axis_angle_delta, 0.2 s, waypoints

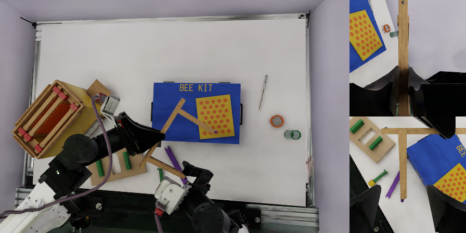R 198 -125 310, 45 72 -53, 86 -51 3, 76. L 311 -73 312, 47 -85 -26, -26 -41 87, 14. Camera 327 -194 896, 5 13 -99, 4 -99 -13

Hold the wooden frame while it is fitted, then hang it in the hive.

right position: 2.1 -1.6 0.9; rotation: -0.50 0.13 -0.85 4.1; gripper: 9.0
left position: -1.3 2.8 0.1; rotation: 0.96 -0.22 -0.14 3.0; gripper: 0.0
